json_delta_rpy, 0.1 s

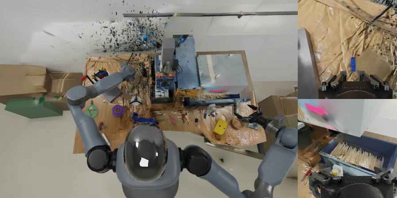R 294 -572 282, 70 40 -60, 49 -87 -2, 103. L 633 172 60, 34 15 -93, 42 -91 1, 27. Camera -16 -15 1283, 36 1 -93, -1 -100 -1

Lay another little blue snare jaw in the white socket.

{"left": {"position": {"x": 0.7, "y": -0.9, "z": -2.2}, "grip": 0.27}}
